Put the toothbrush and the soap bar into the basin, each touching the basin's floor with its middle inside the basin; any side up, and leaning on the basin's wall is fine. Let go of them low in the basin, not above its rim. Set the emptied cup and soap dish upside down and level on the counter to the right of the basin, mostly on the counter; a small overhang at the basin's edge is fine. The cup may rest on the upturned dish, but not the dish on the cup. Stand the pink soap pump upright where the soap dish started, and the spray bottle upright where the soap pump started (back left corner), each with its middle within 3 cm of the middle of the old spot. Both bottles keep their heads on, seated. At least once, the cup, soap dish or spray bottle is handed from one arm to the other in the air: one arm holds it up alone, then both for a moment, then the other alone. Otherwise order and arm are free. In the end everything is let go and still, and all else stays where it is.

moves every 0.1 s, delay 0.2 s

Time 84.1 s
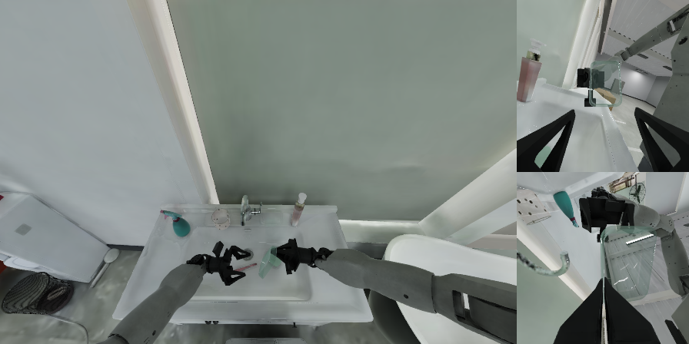C545 R515674315402481507499471404002e635620255 L492684306596472493483465408089e411643223 E500544

L504494504
L506495501
L504496501
L501498501e496496504
Le496496505
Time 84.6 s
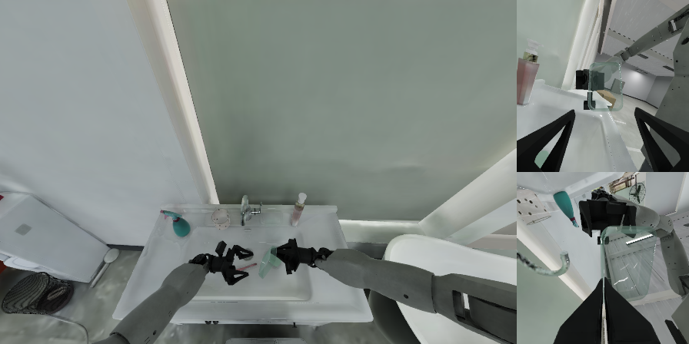C545 R515674315402481507499471404002e635620255 L495683306596472493483465408089e410642223 E500544

L498498502
L497497505
L498497504
L500498501
hold
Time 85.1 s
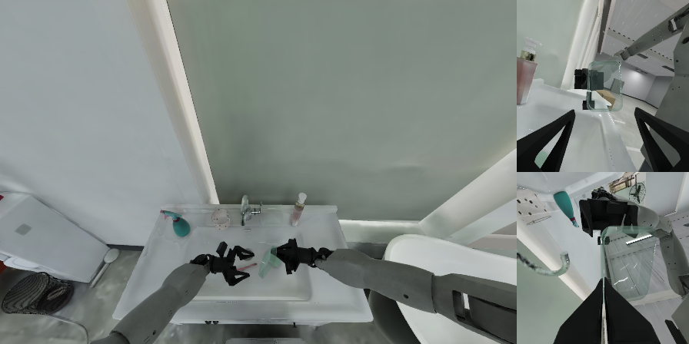C545 R515674315402481507499471404002e635620255 L496683305596472492482465408089e409642224 E500544

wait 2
L504497500
L509496499
L515494497499500500500
L519493496
L513495496
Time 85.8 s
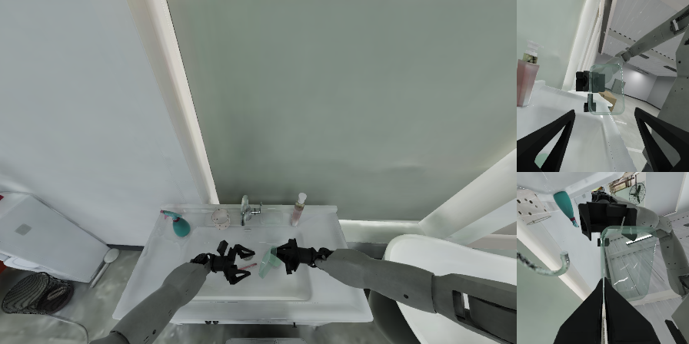C545 R515674315402481507499471404002e635620255 L497682306596472493483465408089e409642224 E500544

L511497496
L512498496499500501500
L510498496
L509497496
L509499497
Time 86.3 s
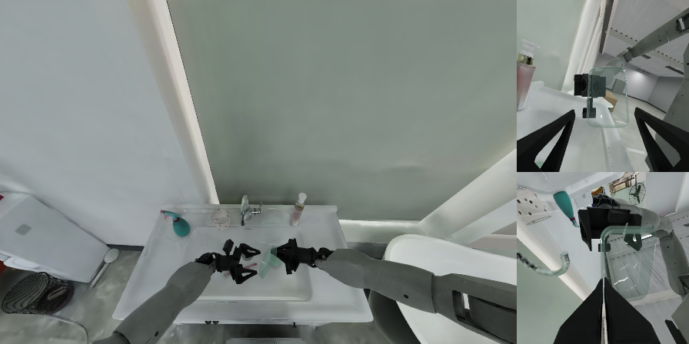C545 R515674315402481507499471404002e635620255 L503679306596473494484465408089e410642224 E500544

L510498497
L509499496
L508498497
L508499498
L508498498
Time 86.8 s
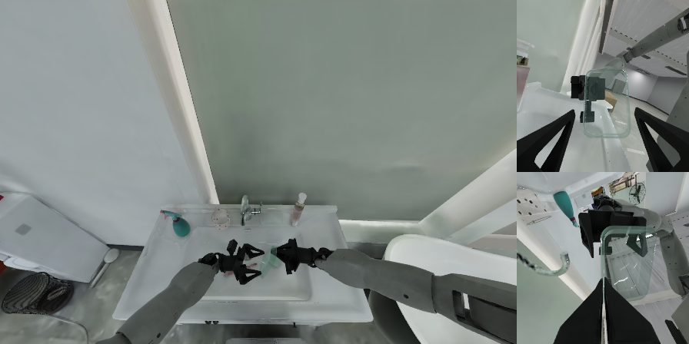C545 R515674315402481507499471404002e635620255 L507678306596473494484465408089e411643224 E500544

L506499497499501500473
L503499498499501500473
L501500499500501500485
L501500500500500500492
L502500498500500500492
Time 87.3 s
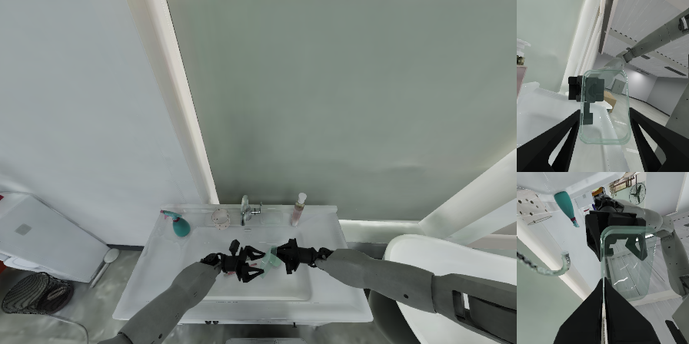C545 R515674315402481507498471404002e635620255 L509678305596472493483464408071e411643224 E500544

L502500498500500500492
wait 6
R500499500500500500525
R500499500500500500525
R500500500500500500517
hold
hold
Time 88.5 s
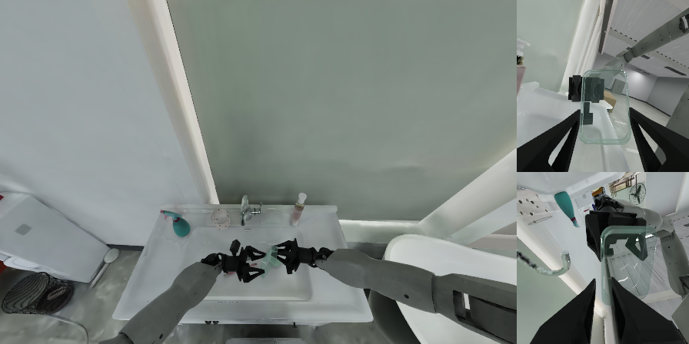C545 R515674315402481507499471404024e635620255 L509678305596473493483464408071e412643224 E500544

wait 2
R506500499
R512501499
R523503499
R532506499
R539509499
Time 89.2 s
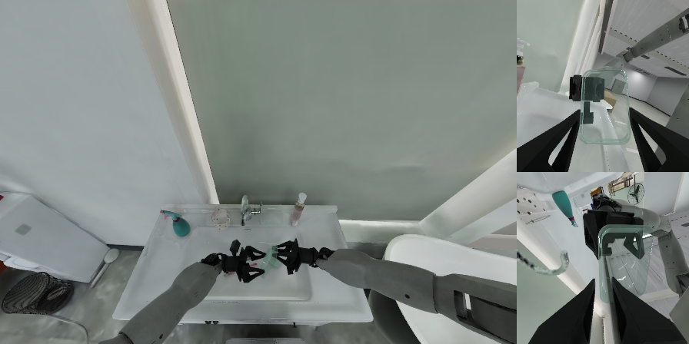C545 R517674314402480506500471404025e636619254 L509678305596473493483464408071e412643224 E500544

R541509499
R535507499499502499500
R534501503497505498540
R536493509495507498540
R530490513496507499540
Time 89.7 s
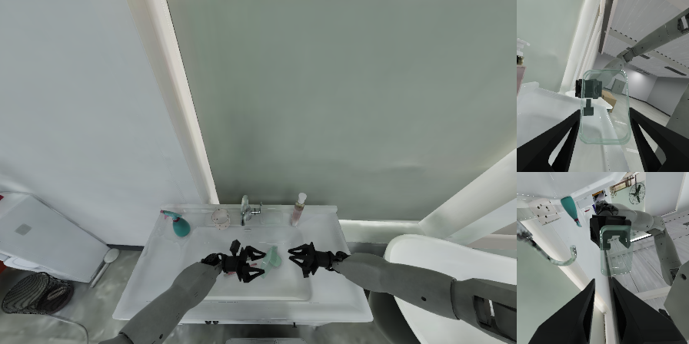C545 R534678312402481508498469405032e642615250 L509678305596473493483464408071e412643224 E500544

R528489512494509497531e518487481 L503501501500500502490
R526485514491513497519e521483478 L507502502500500504490
R519488506494509499507 L507500501500500503490
R521491505492509497500 L514500502502499506490
R521487514489514497500 L522504505503498510490
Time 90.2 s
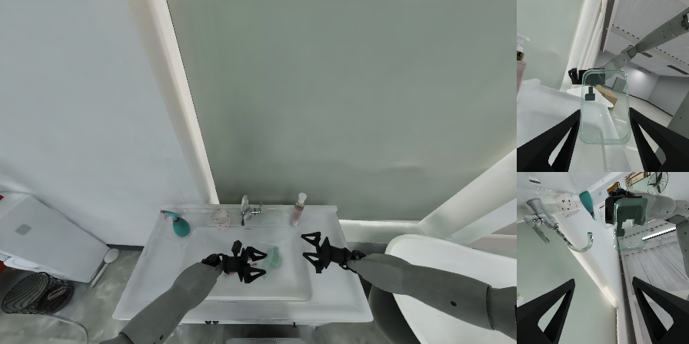C545 R547671320405485526482461410089e651607244 L511680305597476494485463408071e412643224 E500544

R523477515489515498500 L529505505503498514490
R525478516490515497500 L533506507503498516490
R518486510494510498500 L523500504503499509490
R515485510494509498500 L523500506503499509490
R516482514491512498500 L530505508503497514490
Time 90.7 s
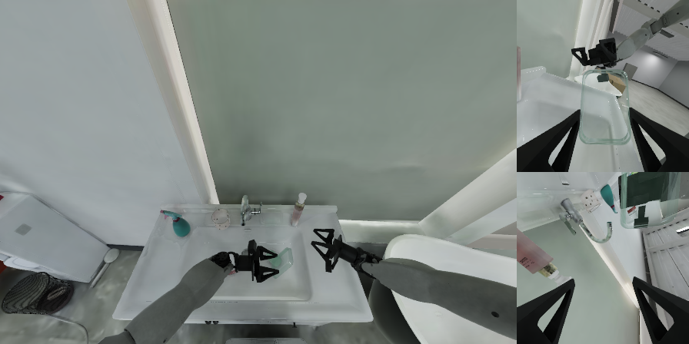C545 R557665326413496549459448425089e660598237 L523684306600498497497465407071e412643226 E500544

R514483510494509499500 L525502505502499511490
R516484511494509500500 L528497504503499509490
R517486514489512502500 L531506506503497514490e516506506
R511488508492508502500 L524502505503498510490e514505505
R511486509493507503500 L529500503502499509490
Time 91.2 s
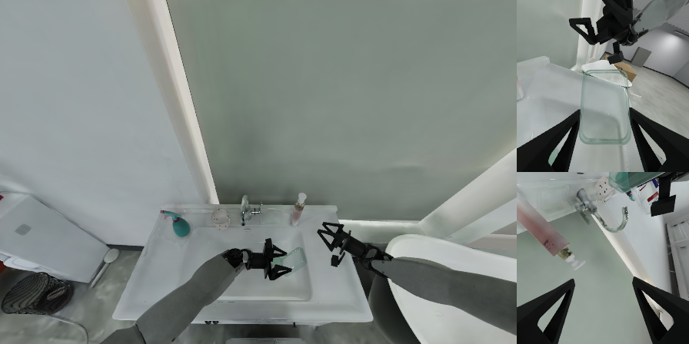C545 R565659333424506565446439442089e664591233 L535689309598520502509469405071e415644229 E500544

R514488512489510505500 L532506506503498514490
R511491509492508504500 L524504507503499511490
R509489507493506505500 L528499507503499509490
R511491509490509508500 L530507507503497514490
R507493506492506506500 L523505506502498510490
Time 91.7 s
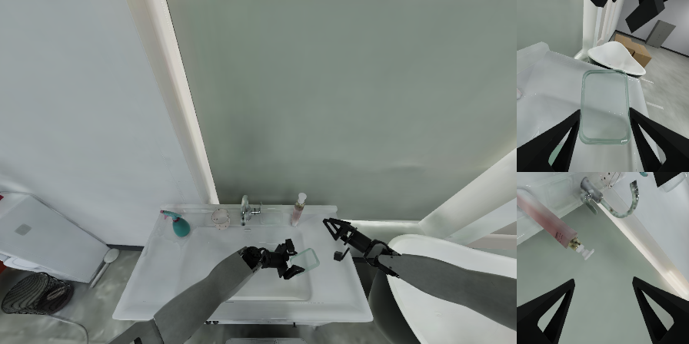C545 R570654337434511574444427460089e667586231 L548694311591541506518476405071e423646233 E500544

R507493505493505506500 L528502504502499509490
R509494507490508509500 L530511506503498514490
R507495505492506507500 L522508508503498511490
R505494504493505507500 L527506505502499509490e530504508
R507496505490507510500 L527513506503497514490e536504509
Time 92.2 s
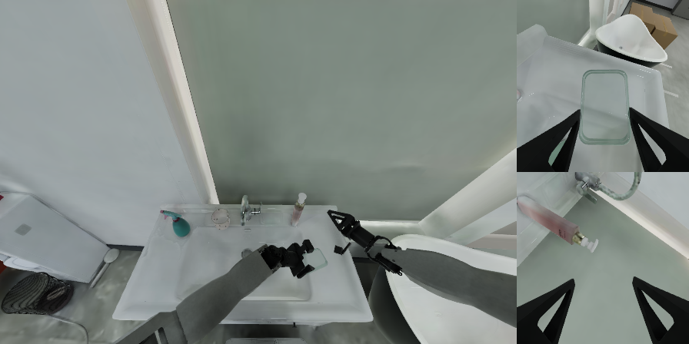C545 R574650342442514580452415480089e667584230 L559700313579560512526485405071e434649238 E500544

R506498504492505507500 L520512506502497511490
R505496504493505508500 L525507502501499508490
R507496505490507512500 L524513504502499511490
R507495506489507514500 L517520508503498511490
R506496505490506513500 L517515505502499505490
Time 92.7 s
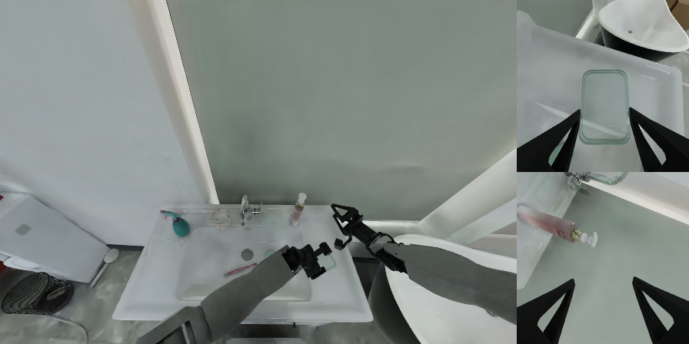C545 R577648345448517584465406497089e668584230 L570707314565574517532494405071e447650242 E500544

R504498502494504508500e500502495 L509510502
R502499500496503505500e500503495 L503511501
R501504497495503505500 L500512502
R501505497494502505500 L499513502
R501501500496501504500 L500509501
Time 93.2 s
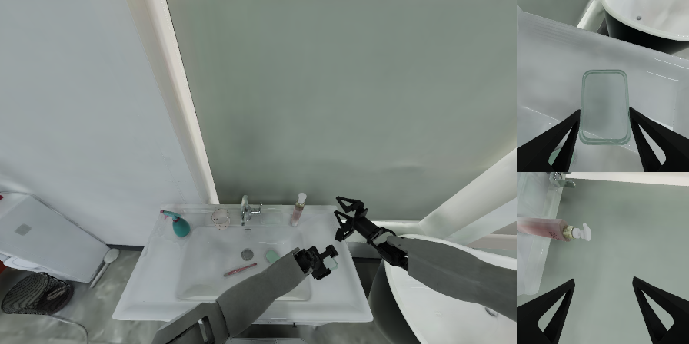C545 R580645348454518587482402511089e668584229 L575715315559579519533498406071e456651244 E500544

R501498501498501503500 L502505501
R501498501498501503500 L502504501
R501500500497501503500 L501506501
L501506501
L501506500
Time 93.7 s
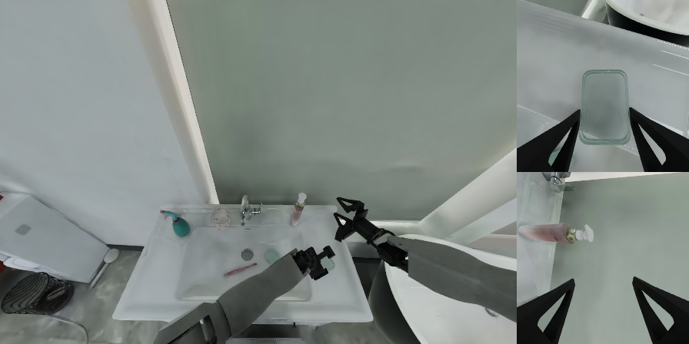C545 R580646348455520587489402517089e668584228 L574719316559579520534499406071e457651244 E500544

L502503500
hold
hold
hold
hold
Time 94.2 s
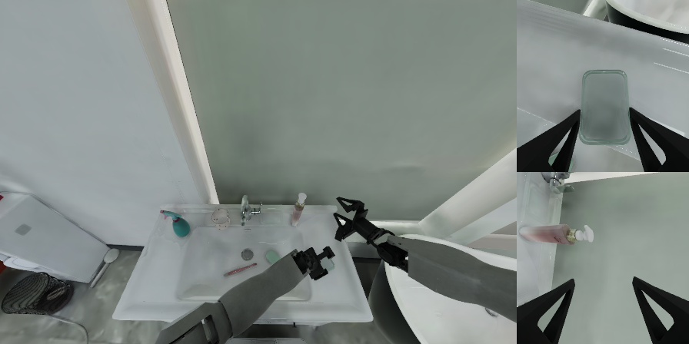C545 R580646348454521587490402518089e668584228 L575721317559578520534499406071e458651244 E500544

L499501499500500501520
L499501499500500501520
L499500501500500501515
L500498501
L501498501
L501498500
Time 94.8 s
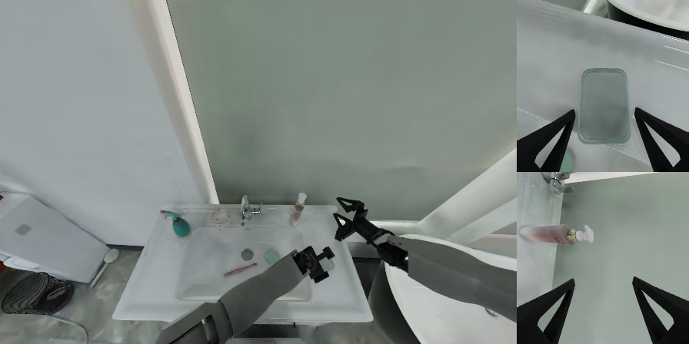C545 R580646348454521587490402518089e668584228 L574722316558579520534499406089e458651244 E500544

L501498500
L500492500
L500487500
L501478501
L500474500500501500500
L498468501499502502500
L497463503499502503500
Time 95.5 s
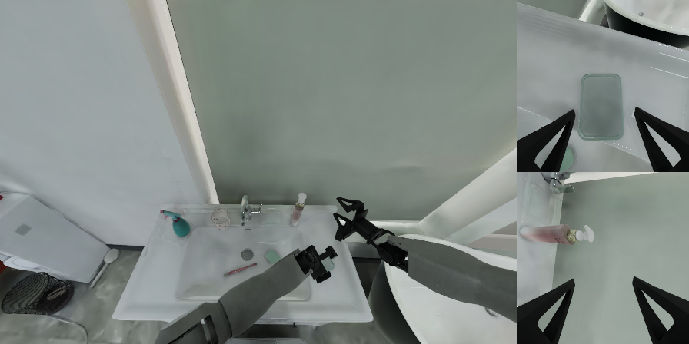C545 R580646348454521587490402518089e668584228 L575717315558579520533499406089e457650244 E500544

L499471504
R499500499499500502500 L491475502501502500460
R498500498498500503500 L479476499499502502460
R497501497497500505500 L465482499499502504462
R496501496496500507500 L462487501500502503482
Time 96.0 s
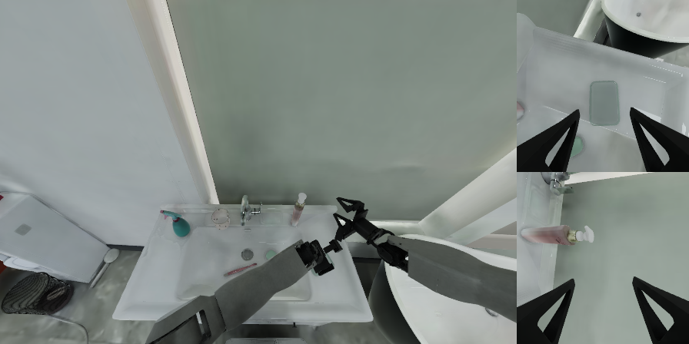C545 R580647348454521586491402519089e668584228 L575703317556581518531500405075e454649248 E500544

R497502496495500507500 L462489502500502503500
R496502495495500509500 L461493500499502503500
R495502495494500510500 L461493500499502503500
R495503494493500510500 L460494500500502503500
R496501496496500506500 L473496500
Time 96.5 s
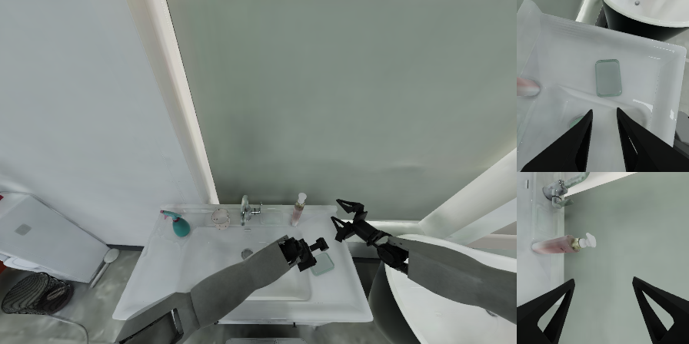C545 R578648346451523584505404528089e668584228 L556697315552584515527500404036e437646249 E500544

R496501496496499506500 L473496499499501502500
R496502495495499509500 L470494497499502502500e470486505
R496503495494500510500 L464492498499503502500e465482505
R497503496496500506500 L469495504
R496502496496500506500 L471495505501500502500
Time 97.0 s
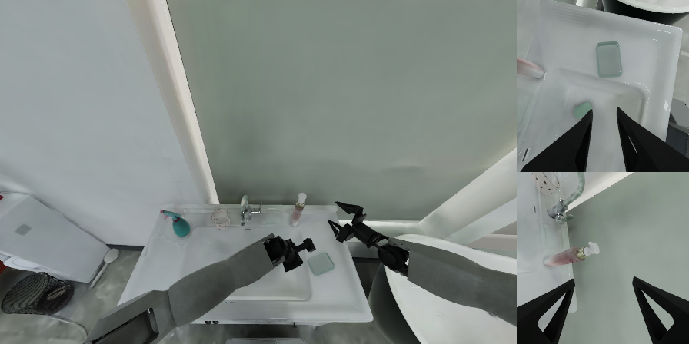C545 R576649343447523582519409538089e668584227 L542695313549586511523500403036e423641250 E500544

R495502495494500509500 L470494499500502502500
R495503494493499511500 L465492496500503502500
R497503496496499506500 L471495502
R496503497496499506500 L471496502500501502500
R495504496494499509500 L470493499499502502500e474480502
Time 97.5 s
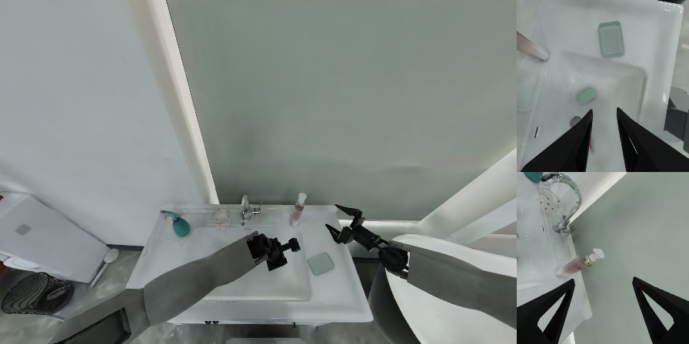C545 R574650340443522579532417546089e668585226 L526693314546588511521501402036e410634250 E500544

R494505494493499510500 L465491499500502502500e469476502
R496504496495500506500 L471495503
R496504496495499506500 L471495502500501502500
R494504494494498509500 L470493498499502501500
R494506493493498510500 L465491497499503502500
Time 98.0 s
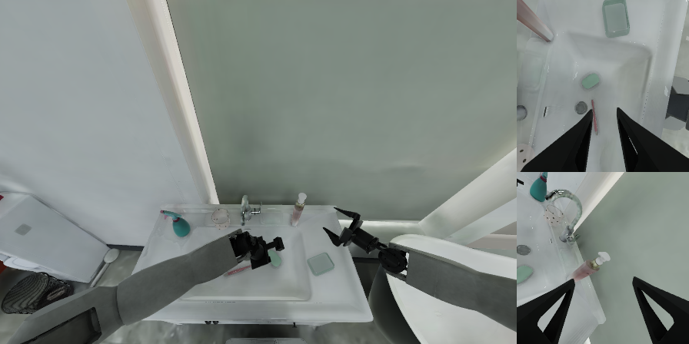C545 R572652338440522577541426553089e668586226 L512692314542590510520502402036e399627250 E500544

R496504496496499506500 L471496500
R496504496496499506500 L473495501500501502500
R494505494494498509500 L471494499500502501500
R493507492493497510500 L464492498500503502500
R495506495496498506500 L470495501
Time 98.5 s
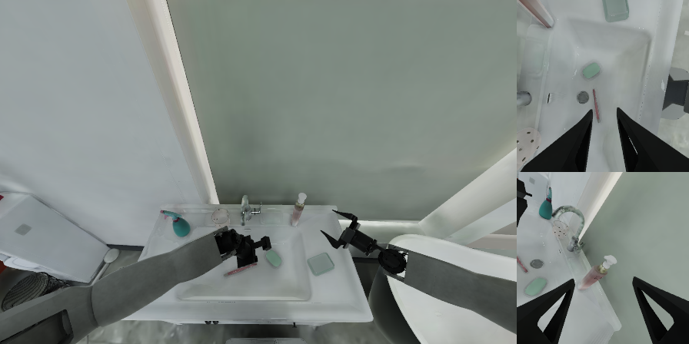C545 R569654336434519572550440562089e667587226 L498689313540591507516501401036e389619248 E500544

R495505495496498505500 L472495503500501503500
R493505494494497508500 L471494501
R493507492493497510500e496510497 L464493502500502502500
R495507494495498506500e497508497 L470496502
R494509492495497506500 L472495505500501503500
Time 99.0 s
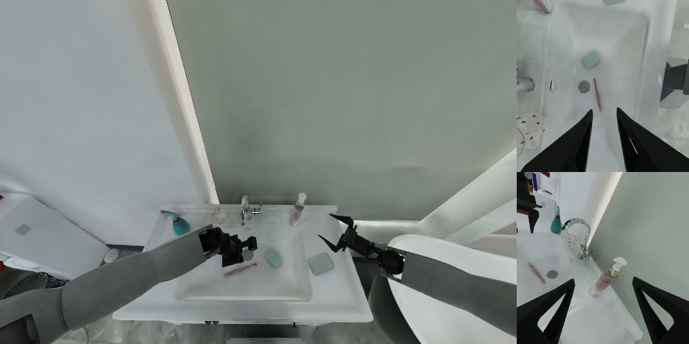C545 R566656332428516567555454570089e666589227 L484688313538592505513501401036e381611245 E500544

R492509491494495508500 L471494506499503502500
R492507493494496510500 L464494508500503502500
R494505496497498506500 L470496509
R493507494497496505500 L472497510500500503500
R492508491495494508500 L472496512499502502500
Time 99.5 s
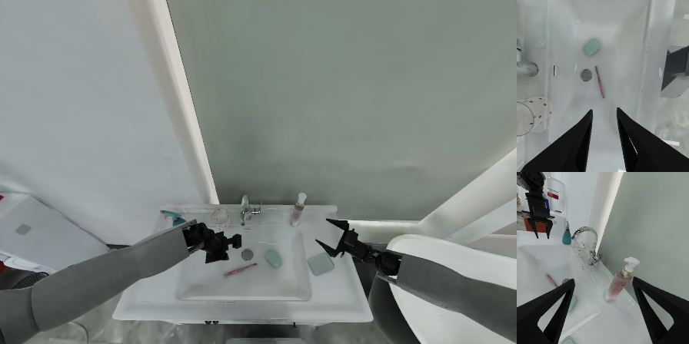C545 R563659329422511561556469577089e665593226 L469686316534594504509501400036e374603243 E500544

R492510491494494509500 L466495518500502502500
R494507495497496505500 L473497513
R491508494497494506500 L477498517500500503500
R488510490496490509500 L478497522499502503500
R490511492497492508500 L483497523
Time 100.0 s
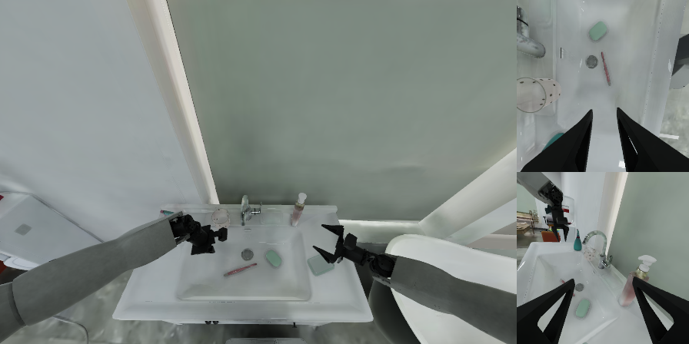C545 R560663325415506552550481584089e662597228 L455685322530595503508501400036e372597243 E500544

R489510493498492507500e488520501 L490496531501502502500
R488510492499490508500e485523501 L497498534500503502500
R489511491498491507500 L502497535500502502500
R487517486497490506500 L506496534500502501500
R488513489499490506500 L505498536500502502500
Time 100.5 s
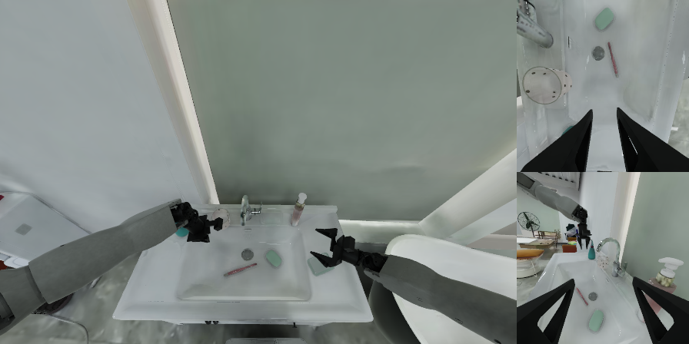C545 R556666322408495538539489592089e658605229 L449686333526597501505500400036e374598249 E500544

R488510493499490507500e481524502 L505499539500502502500
R492504499500494504500e485520497 L507497525
R490509495499494506500 L508501523500502501500
R488517483497489506500 L505506523
R488515490497491506500 L504508523e519510515
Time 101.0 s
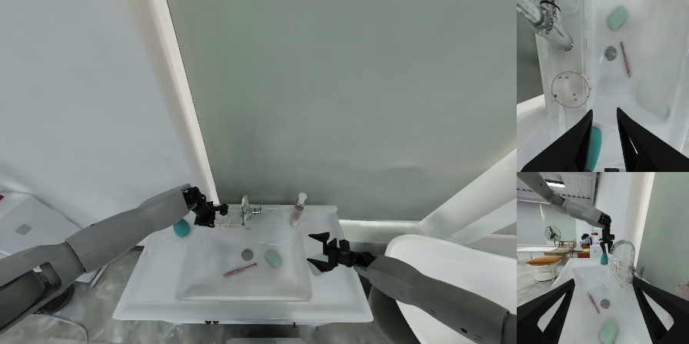C545 R551671318404486523524494597089e650615231 L451685349523597501502500400036e383601261 E500544

R489507497499494505500e479522497 L509508515500501500500e516511510
R492502500501495504500e481521494 L508510509
R493505497499496503500 L506513504
R493512488497495502500 L503513502
R495507493498497502500 L502509503
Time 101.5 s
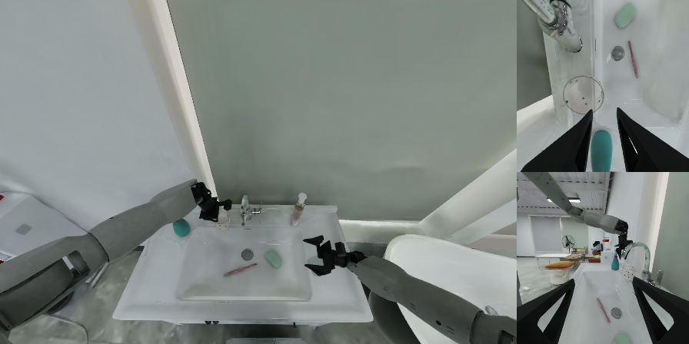C545 R547675313403476508508497600089e642624231 L453690358521598500500500400036e390605267 E500544

R497502500e489512492 L502504502
R497501501500499501500e488513490 L502504501
R496504496499498501500 L502506501
R493508489498496501500 L502508500
R495504496498498501500 L503508499
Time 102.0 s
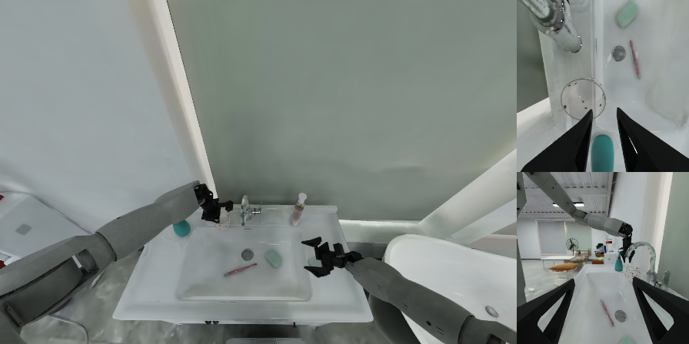C545 R546677311404474504504498600089e637629229 L454693359521598500501500400036e393607269 E500544

R498501501e489510492 L502505499
Re491508492 L501502500
R497502497
R496505493
R498502498
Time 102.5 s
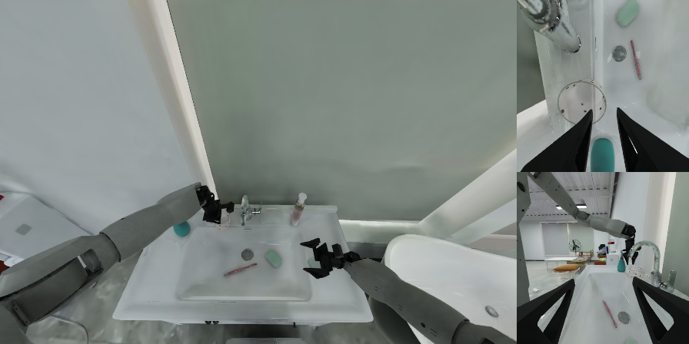C545 R545678310404473502502499600089e634632228 L455696359521598500501499400036e394608269 E500544

R500498502
R501498502
hold
hold
hold
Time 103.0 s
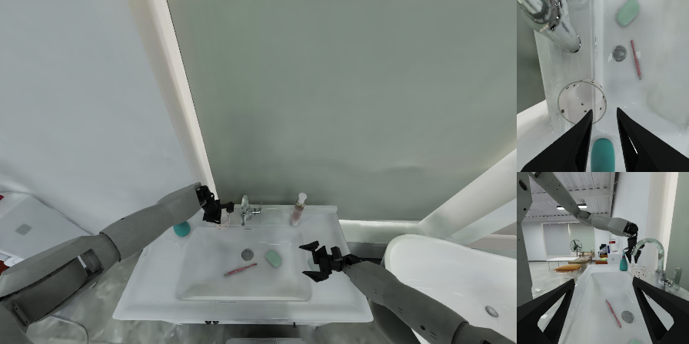C545 R544679309404473501501500600089e634632227 L455696359521598500500500400036e394609269 E500544

L500505499
L500510499
L501517498
L501518498
L502513498
L501510499
L500509500
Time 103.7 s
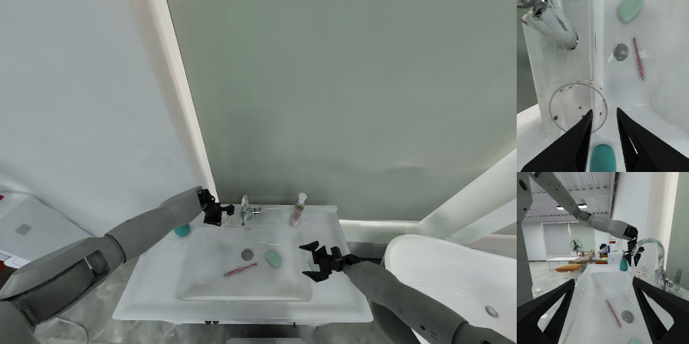C545 R544679309404473501501500600089e634632227 L455701360521598500500500400036e396611269 E500544

L500509500
L501507499
L501506499
L500506499
L499507500
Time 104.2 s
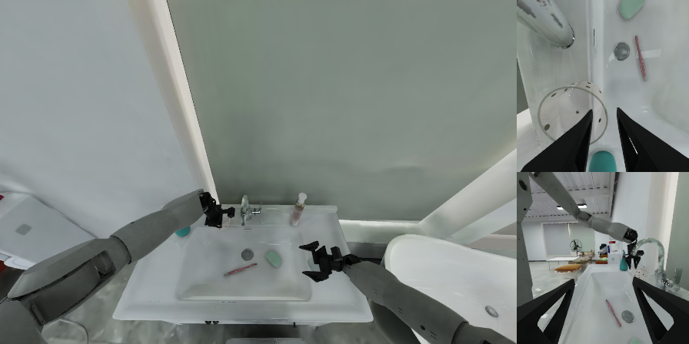C545 R544679309404473501501500600089e634632227 L455706359521598500500500400036e398613269 E500544

L499505500
L501502499500501501465
L501500499500501501465
L501499500500500500480
L501499499499500500495
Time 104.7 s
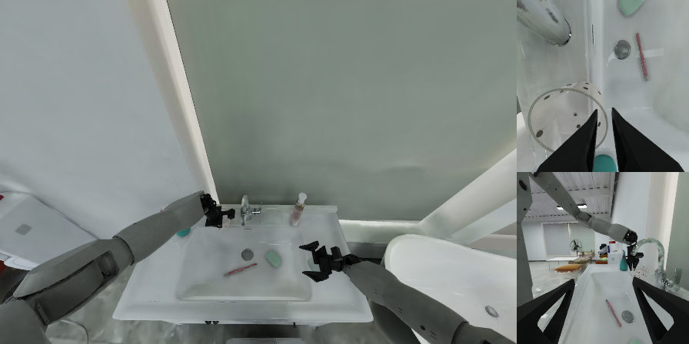C545 R544679309404473501501500600089e634632227 L455709359521598500500500400014e399614270 E500544

L500499499499500500495
L500499499500500500495
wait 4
L500494500
L500488500
L500482499500500498495
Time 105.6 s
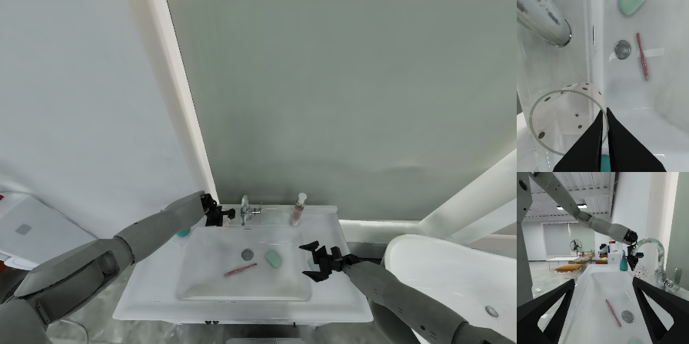C545 R544679309404473501501500600089e634632227 L455709359521598500499500400006e399613269 E500544

Re492507493 L498479497
Re490508491 L497482491500499494495
R497501497 L498487485500500490495
R497503494 L497493475500500486495
R501499501 L495498465500500484495
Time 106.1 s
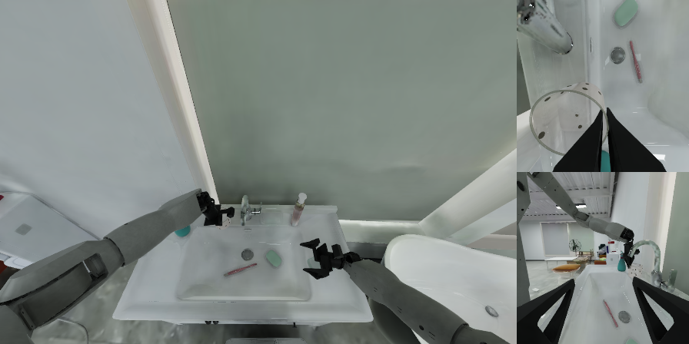C545 R545678311404473502502499600089e632634226 L456703357525597499500499400006e395611268 E500544

R503497504e492506494 L495499460499500482495
R502498503e491507493 L494498460499500481495
R498501498 L495495463500499481495
R496503494 L496494463500499481495
L498494464500500481495e486499467
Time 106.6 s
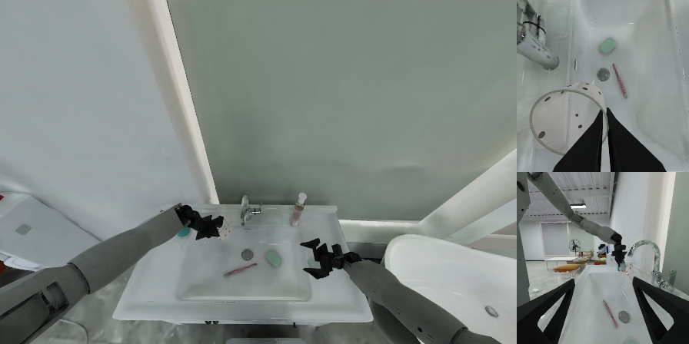C545 R545679310404473502502500600089e630635224 L456700340556583499499499400006e384611251 E500544

R503496504 L501494464500500482495e489501469
R502497503e493505495 L507493464499500481495
Re492505494 L512491464499501480495
R498500498 L515489470500500481495
R498501496 L520485474500500481495
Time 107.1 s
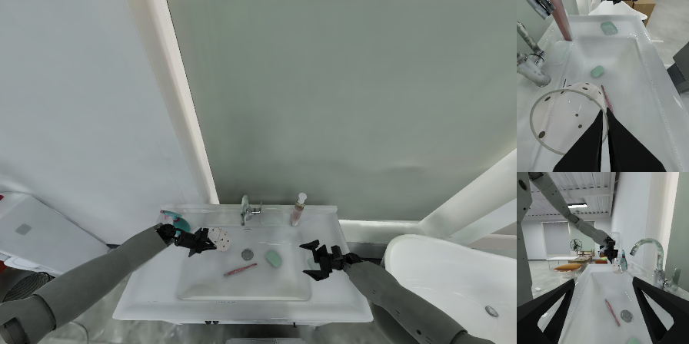C545 R545679310404473501502500600089e629636222 L457695324581559500500499400006e377610237 E500544

R502499501 L525482478500500481495
R502498503 L528481482500500482495
R501498502 L521486489500500488495
Re493504496 L525485489500501488495
Re493504496 L529481490501500485495
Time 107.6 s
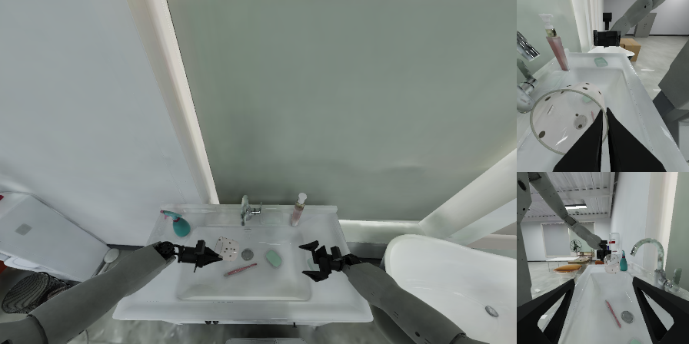C545 R544679309404473502502500600089e628637221 L467689312595531500500498400006e377613230 E500544

R498500499 L527481492501500486495
R499501497 L529484488500501487495
R501499501 L530482488500500485495e514518490
R502498502 L527483489500500486495e514517490
R496497501 L530484487500500486495
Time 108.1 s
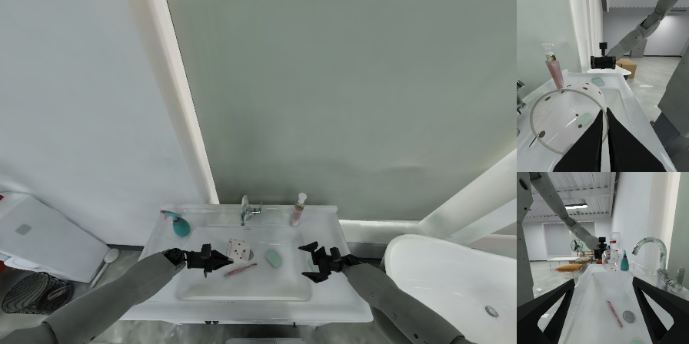C545 R543680308404473501500501600089e627638220 L478682308599512499499499400006e380617228 E500544

R490496500 L532483485500501485495
R490497499e491505497 L527483490501500487495
R479493499e487507496 L525484491501500488495
R470491499 L522484492500500489495e518517489
R473492497 L516488495500500492495e516515489
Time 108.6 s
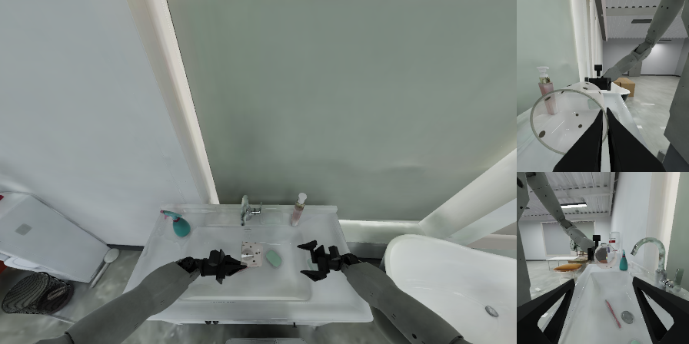C545 R542679310403474502502500600089e625639220 L493674301599486499499499400006e388626224 E500544

R478493498 L513493495500500494495
R482494500 L510496493500501496495
R484493501 L505494499500499497495
R486494500e490505499 L503494501
R488495500e490505498 L503494501501500498495e508506493
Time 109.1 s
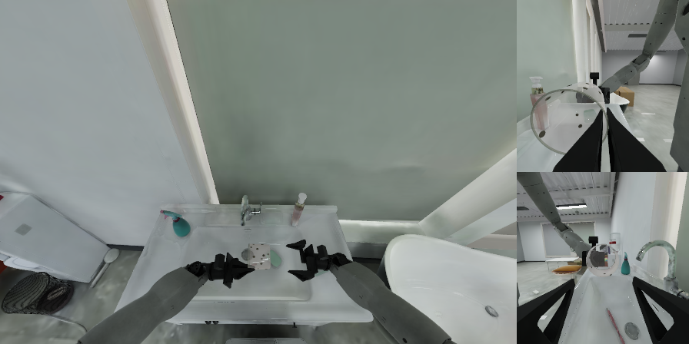C545 R530676309404473502501501600089e621642219 L499671298597475499498498400006e394632220 E500544

R490495500 L502495501e509507492
R492498498 L503497500
R493498499 L503500498
R493498500
R492497499
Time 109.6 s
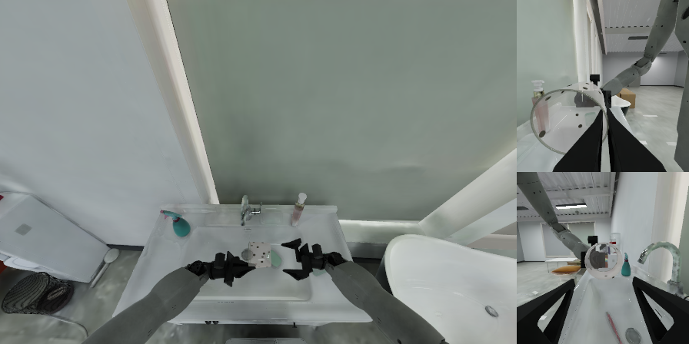C545 R525674309404473501501500600089e618644219 L500669299596473499499499400006e396634218 E500544

R493497499 L500498501e506504494
R497497500 Le506504494
hold
L501501497
L498498501
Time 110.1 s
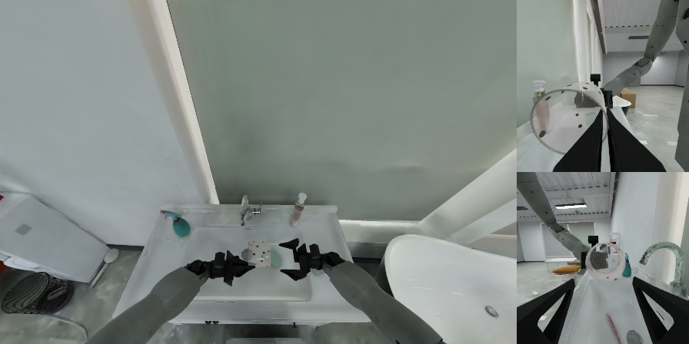C545 R523674309404473501501501600089e617644218 L500669299596473499499499400006e397634217 E500544

L498497503
hold
hold
hold
hold
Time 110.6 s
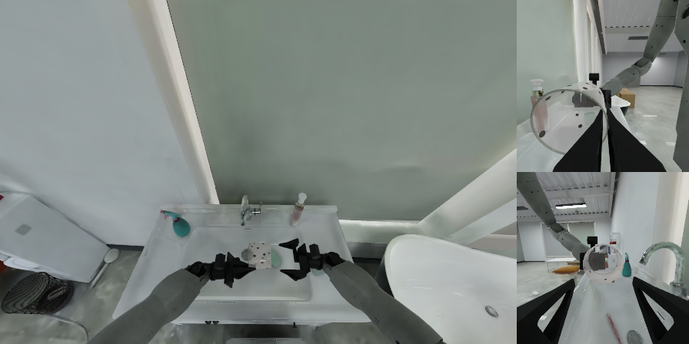C545 R523674309404473501501501600089e617644218 L500670299596473499499499400006e397635217 E500544

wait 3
R495498500
R491496500500500501500
R485492500
R481491500
R486492500
R490493501
R490495501
